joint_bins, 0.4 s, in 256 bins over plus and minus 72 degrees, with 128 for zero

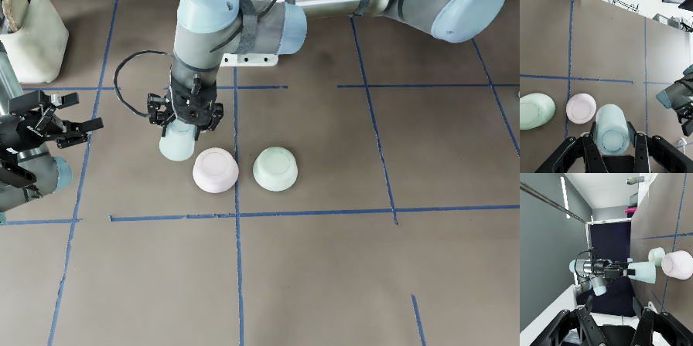R joints 53 -47 33 91 128 144, 472 -277 268, -24 96 13, -4 12 -99, 80. L joints -32 -152 -79 -99 -113 -76, 481 -122 197, 7 -28 -96, 2 -96 28, 61. Camera 854 -7 804, -41 7 -91, 6 100 5

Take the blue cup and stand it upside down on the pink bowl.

128 128 128 128 128 128 232 129 123 138 136 131 134 62
